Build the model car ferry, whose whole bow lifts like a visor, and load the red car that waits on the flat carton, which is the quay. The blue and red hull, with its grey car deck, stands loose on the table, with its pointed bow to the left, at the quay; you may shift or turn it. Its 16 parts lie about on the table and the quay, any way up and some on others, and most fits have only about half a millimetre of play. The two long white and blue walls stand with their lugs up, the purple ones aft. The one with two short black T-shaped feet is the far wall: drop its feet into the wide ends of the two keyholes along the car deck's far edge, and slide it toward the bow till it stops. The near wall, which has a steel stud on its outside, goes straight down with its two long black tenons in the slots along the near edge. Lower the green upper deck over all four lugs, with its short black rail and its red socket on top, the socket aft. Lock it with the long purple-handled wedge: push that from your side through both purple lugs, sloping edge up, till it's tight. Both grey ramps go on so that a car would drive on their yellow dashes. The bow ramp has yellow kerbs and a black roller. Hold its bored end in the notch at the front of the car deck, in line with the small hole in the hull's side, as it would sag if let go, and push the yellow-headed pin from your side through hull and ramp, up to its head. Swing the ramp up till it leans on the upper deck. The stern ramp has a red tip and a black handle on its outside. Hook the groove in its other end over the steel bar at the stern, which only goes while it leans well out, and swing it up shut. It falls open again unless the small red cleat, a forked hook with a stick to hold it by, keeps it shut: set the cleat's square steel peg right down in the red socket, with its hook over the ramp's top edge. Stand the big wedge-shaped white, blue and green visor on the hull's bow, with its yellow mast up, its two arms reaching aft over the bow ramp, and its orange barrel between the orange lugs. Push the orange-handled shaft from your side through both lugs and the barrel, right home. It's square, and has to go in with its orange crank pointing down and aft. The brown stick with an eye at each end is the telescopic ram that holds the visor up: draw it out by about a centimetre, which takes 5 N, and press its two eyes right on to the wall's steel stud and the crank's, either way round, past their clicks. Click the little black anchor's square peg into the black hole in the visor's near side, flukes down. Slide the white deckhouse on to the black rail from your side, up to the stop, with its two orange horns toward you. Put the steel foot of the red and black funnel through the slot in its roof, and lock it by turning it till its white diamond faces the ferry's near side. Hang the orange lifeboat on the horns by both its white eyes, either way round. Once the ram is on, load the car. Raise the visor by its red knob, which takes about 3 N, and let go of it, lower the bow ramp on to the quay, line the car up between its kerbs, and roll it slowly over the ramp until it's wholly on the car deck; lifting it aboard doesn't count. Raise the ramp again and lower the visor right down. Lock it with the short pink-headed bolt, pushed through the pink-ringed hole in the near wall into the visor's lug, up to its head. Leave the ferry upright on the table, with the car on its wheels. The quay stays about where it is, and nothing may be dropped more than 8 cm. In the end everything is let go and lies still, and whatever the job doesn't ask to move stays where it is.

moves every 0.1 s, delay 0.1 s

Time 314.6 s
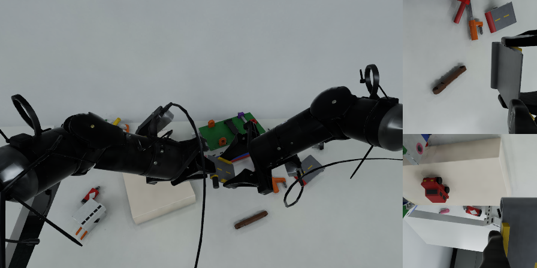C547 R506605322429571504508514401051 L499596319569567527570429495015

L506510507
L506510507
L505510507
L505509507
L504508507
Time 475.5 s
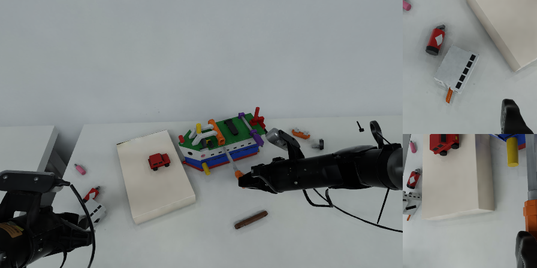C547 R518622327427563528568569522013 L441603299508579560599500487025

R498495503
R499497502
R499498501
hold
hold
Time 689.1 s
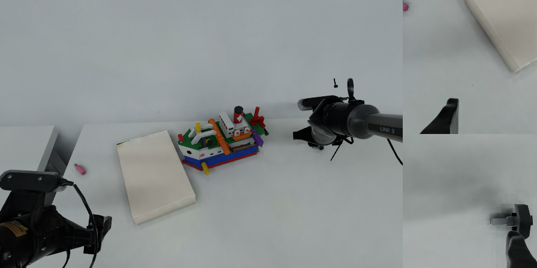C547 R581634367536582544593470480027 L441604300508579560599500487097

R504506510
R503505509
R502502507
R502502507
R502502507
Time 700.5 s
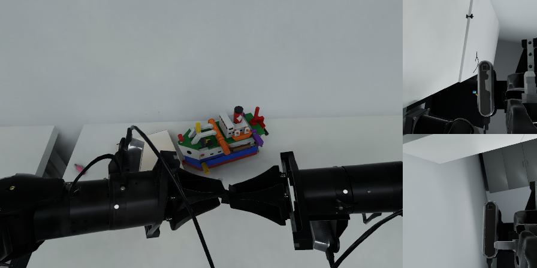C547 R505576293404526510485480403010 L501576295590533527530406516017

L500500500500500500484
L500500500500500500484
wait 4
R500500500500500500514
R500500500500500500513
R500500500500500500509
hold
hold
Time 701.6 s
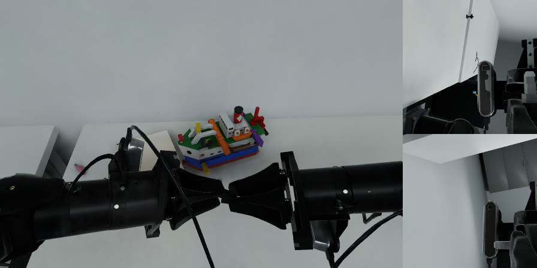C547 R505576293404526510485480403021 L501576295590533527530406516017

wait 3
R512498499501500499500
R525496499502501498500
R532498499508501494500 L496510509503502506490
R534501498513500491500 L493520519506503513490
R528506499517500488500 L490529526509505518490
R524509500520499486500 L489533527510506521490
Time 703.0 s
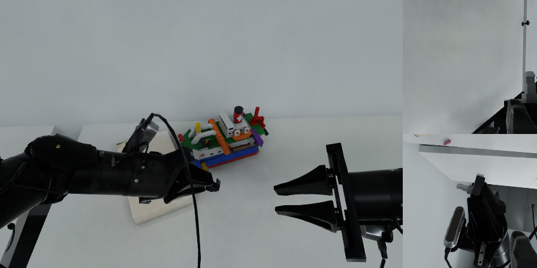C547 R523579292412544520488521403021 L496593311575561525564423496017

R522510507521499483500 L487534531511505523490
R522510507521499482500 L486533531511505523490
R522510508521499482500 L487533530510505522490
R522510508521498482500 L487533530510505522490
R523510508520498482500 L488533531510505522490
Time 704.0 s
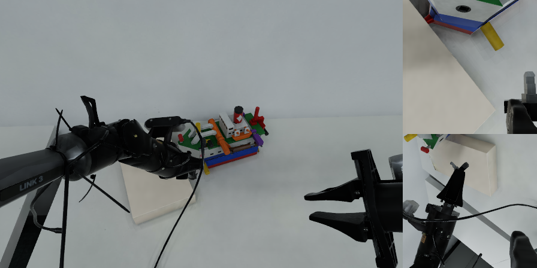C547 R537588294433565537520563425021 L486620335534587536592477469017

R524508508519495480500 L489528532511505521490
R523508508518493480500 L491519531509504515490
R523507508518493479500 L494510530507502509490
R524507508517493479500 L497503520504501504490
R524506508517493479500 L498499511503500502490
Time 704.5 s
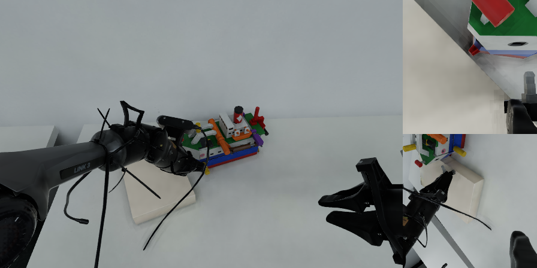C547 R544592295445571543541568440021 L484628345519589542593498462017

R524506508516492479500 L498498505
R524505508516491478500 L498499503
R524505509516491478500 L499499503
R524505509515490478500 L499499502
R523505509515490478500 L499499502
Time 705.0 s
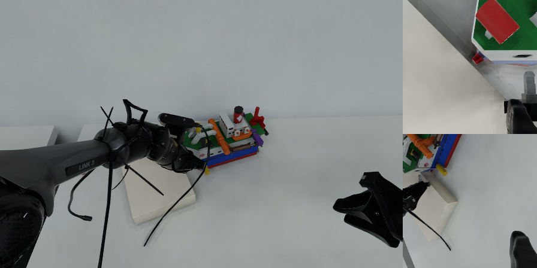C547 R554597297460577549568561459021 L483628347518588544593500462017

R523504509514490478500
R524504509514490478500
R524504509513489477500
R524503509513489477500
R524502509512489477500
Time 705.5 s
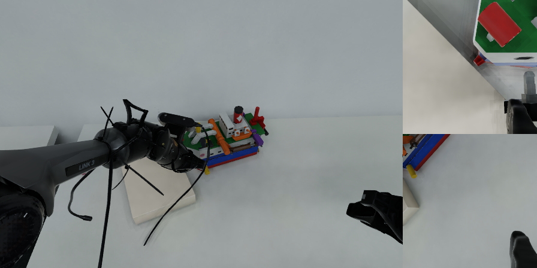C547 R562601298474580553587543478021 L483628347518588544593500462017

R524502509511488477500
R523502509511488478500
R516499508509491484500
R515498508508493486500
R514497509508494487500
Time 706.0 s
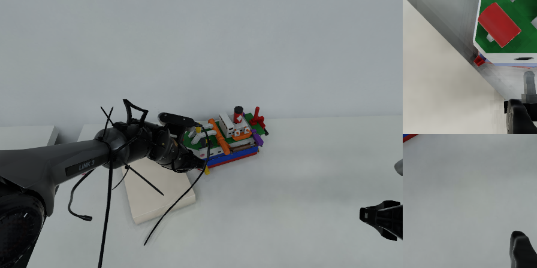C547 R569604298485582556597522494021 L483628347518588544593500462017

R514498508507494487500
R513497508507494489500
R512497508506495489500
R511497508506495489500
R511497508506495489500
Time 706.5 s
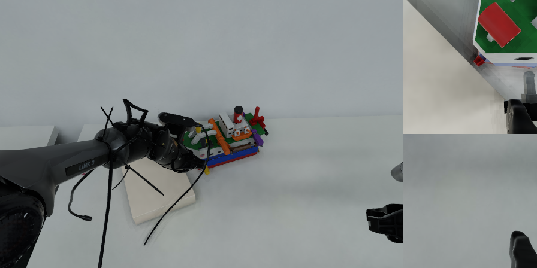C547 R573605299492581558600508502021 L483628347518588544593500462017

R510497507506495491500
R506496507505496494500
R504495507505497496500
R503494507505499498500
R503493507505500498500
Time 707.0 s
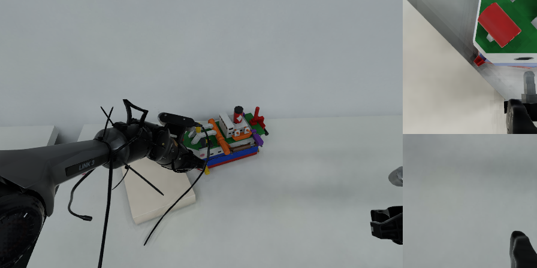C547 R575606299495581558600502507021 L483628347518588544593500462017

R502493506504500498500
R502494506504500499500
R501494505504500499500
R500495504503500500500
R500497502
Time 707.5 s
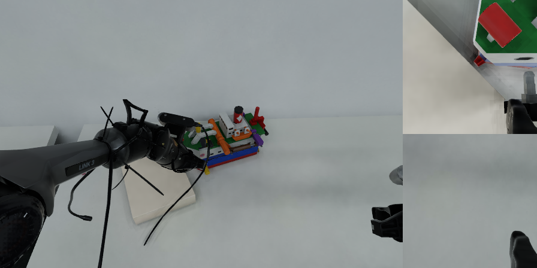C547 R576605301496580560600500507021 L483628347518588544593500463017

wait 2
L500500502
L500500505
L500500506
L500500505
L500501502
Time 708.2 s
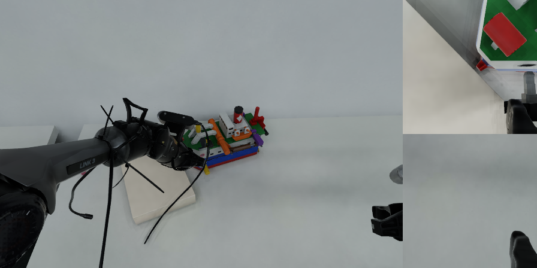C547 R576605301496579561600500507021 L483628349518587545593500463017

hold
hold
hold
hold
hold
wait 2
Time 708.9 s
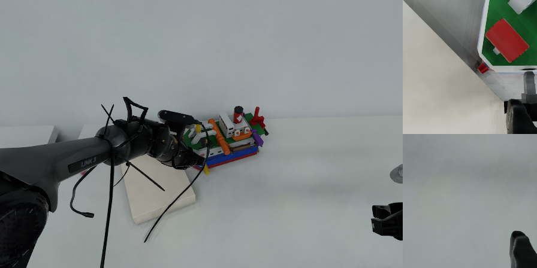C547 R576605301496579561600500507021 L483628349518588545593501462017

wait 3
L501500500
L503500499500501500490
L502500501
L502500502
L501500503
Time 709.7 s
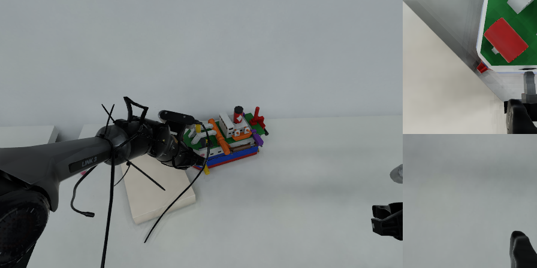C547 R576605301496579561600500507021 L483628349518588544593500462017

L501499503
L501500503
L501500503
L501500502
hold
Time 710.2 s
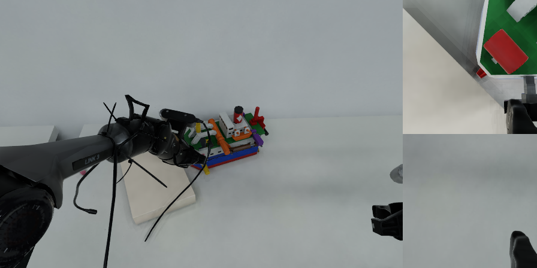C547 R576605301496579561600500507021 L484628350518588544592500462017

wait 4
L501500502
L502500504
L502500506
L503500506
L503499506
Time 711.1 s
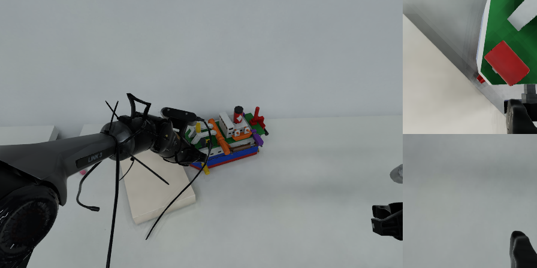C547 R576605301496579561600500507021 L484628352518588544592500462017

L503499507
L502500506
L501500503
L501500502
L501500502
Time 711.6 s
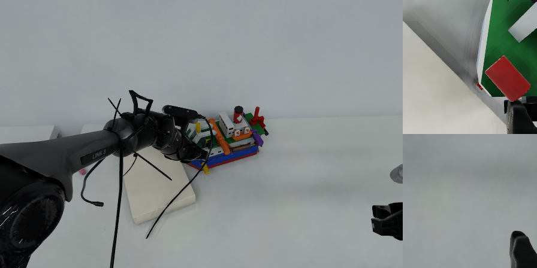C547 R576605301496579561600500507021 L485628354518588544592500462017

L501500502
L501500502
L501500502
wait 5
L501500501501500500515
L501500501501500500515
L500500501501499500512
hold
L499498500
L499498499
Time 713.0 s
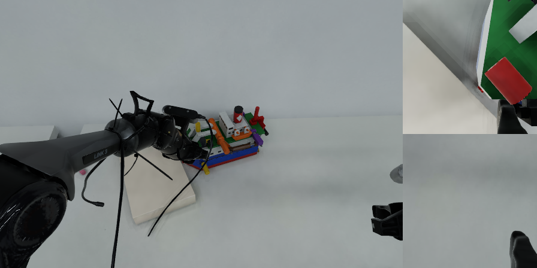C547 R576605301496579561600500507021 L485629354518588544593500463030

L499498499
hold
hold
L496489494
L493480488499500500500
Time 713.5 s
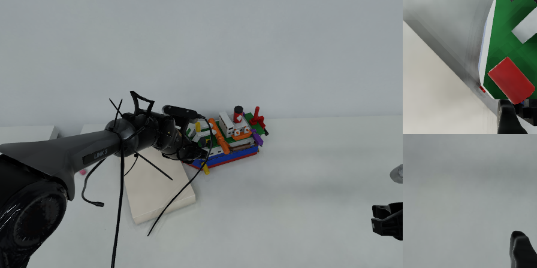C547 R576605301496579561600500507021 L485628354517588545593501463030

L481480486499494500500
L470485486497489500500
L459499489496483500500
L452507493496479501500
L465509495497484501500
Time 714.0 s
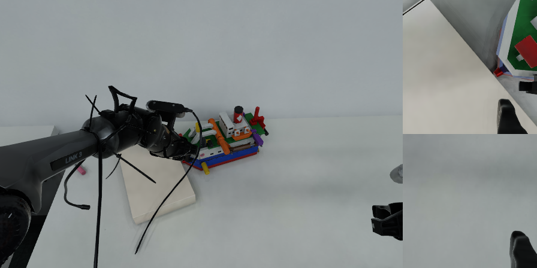C547 R576605301496579561600500507021 L474622351511587547597500477030

L466508497498483500500
L463508498499482500500
L470506498500485500500
L466507499500484500500
L462507499500482500500
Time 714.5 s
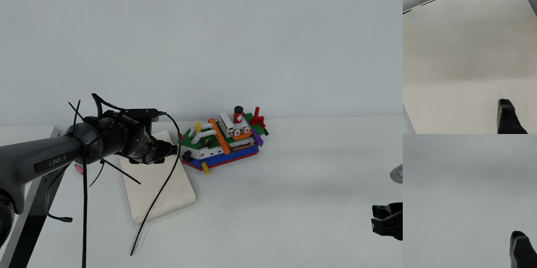C547 R576605301496579561600500507021 L463625351501588548600501496030

L469506498499485500500
L465507498499483500500
L462508498499481500500
L469507497499485500500
L465508497499484500500
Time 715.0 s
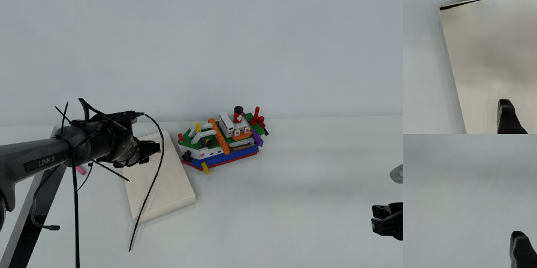C547 R576605301496579561600500507021 L449627351490587549598500521030

L461510497498482501500
L469509497498485500500
L465511496498483501500
L460513495497481501500
L467513494497484501500
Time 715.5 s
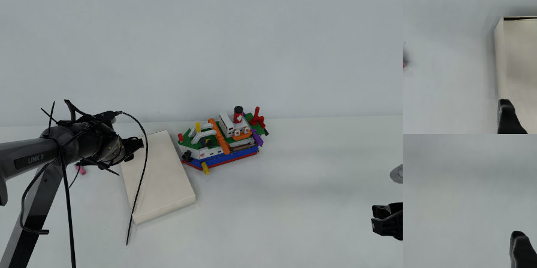C547 R576605301496579561600500507021 L437628352481586548592498540030

L463514493496482501500
L461514494496481501500
L468512494496484501500
L467510495497485501500
L470509495497486501500
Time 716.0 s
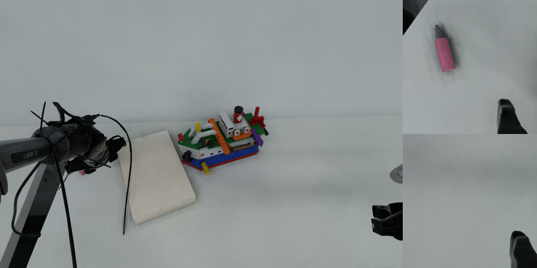C547 R576605301496579561600500507021 L425632352473586543582497558030

L470509495497486501500
L473508495497487502500
L477507494497489502500
L480507495497491502500
L483506495497492501500
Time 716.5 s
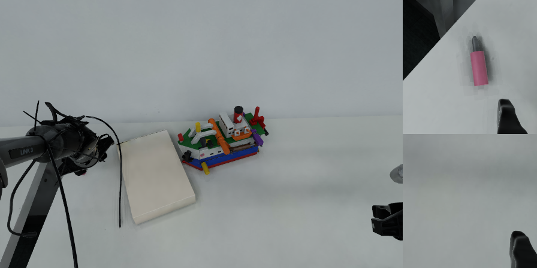C547 R576605301496579561600500507021 L417633352467586539573497568030

L484506495497492501500
L484506494497492501500
L485506494497493501500
L485506494497493502500
L488505494496495502500
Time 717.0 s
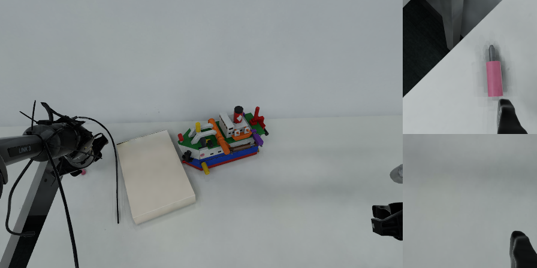C547 R576605301496579561600500507021 L414634352465586537568496573030

L491504494496496502500
L493504494496497501500
L494504494497498501500
L494504494497498501500
L495504494497498501500
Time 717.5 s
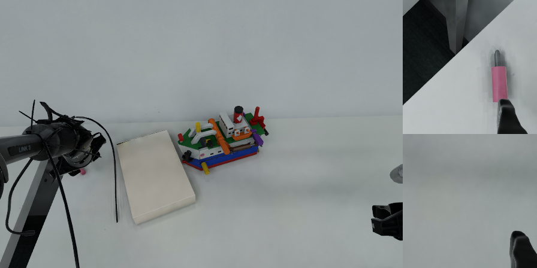C547 R576605301496579561600500507021 L413634352464586537567497574030

L495504494497498501500
L497503495497498501500
L498502497
hold
hold
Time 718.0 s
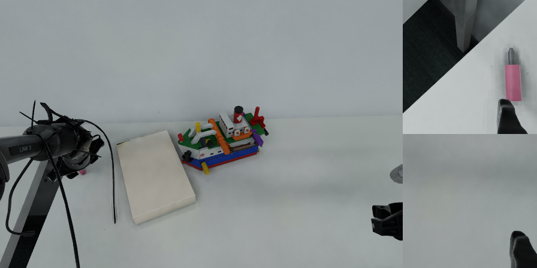C547 R576605301496579561600500507021 L411635350462586533566500575030

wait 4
L497506503
L494512505
L494513506501500500500
L494512506
L496509508
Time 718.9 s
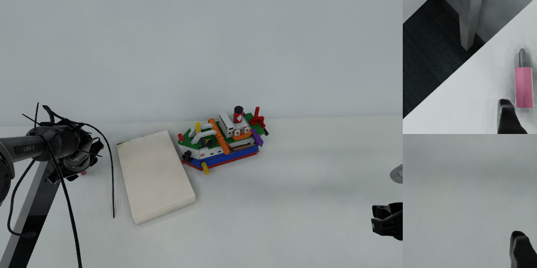C547 R576605301496579561600500507021 L409639351461587531565501576030

L496508508
L498504506
L498504506
L498504506
L497506507
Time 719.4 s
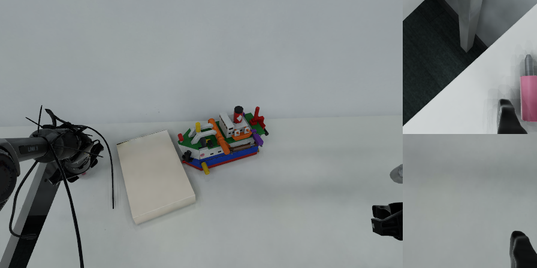C547 R576605301496579561600500507021 L408642352461587531565501576030

L497506506
L498503505
L499501504
L500499504
L500499504
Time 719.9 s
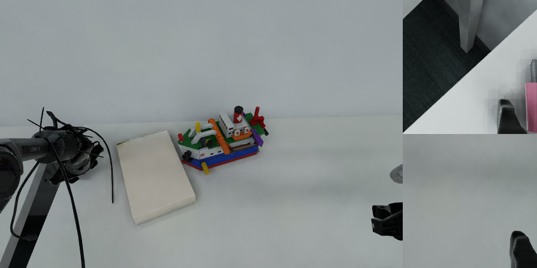C547 R576605301496579561600500507021 L407644353461587531565501576030

L500499504
L500499504
L501499503
hold
hold
hold
